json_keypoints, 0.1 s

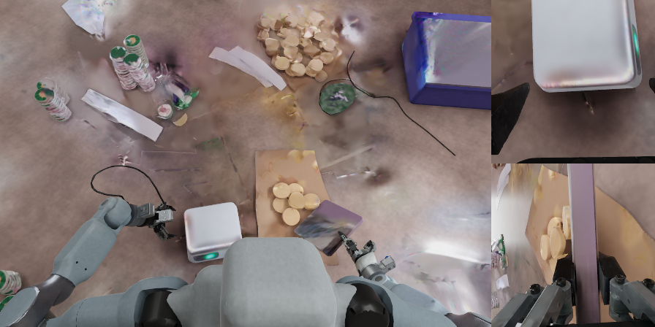R 263 -375 158, 76 25 -60, -47 -44 -77, 19. L 299 307 243, 7 -50 -86, -99 -14 0, 101. Camera 23 45 1485, 40 -1 -92, -1 -100 1
{"right": {"points": [172.6, -405.4, 230.0, 272.4, -366.3, 172.5, 254.3, -383.2, 142.8]}, "left": {"points": [290.0, 366.4, 346.5, 238.7, 298.0, 242.8, 358.8, 315.1, 243.0]}}

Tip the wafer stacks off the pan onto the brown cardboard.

{"right": {"points": [144.2, -430.5, 225.7, 238.6, -396.7, 159.0, 229.0, -405.6, 143.9]}, "left": {"points": [290.1, 366.1, 346.6, 238.8, 297.7, 242.8, 359.0, 314.9, 243.0]}}
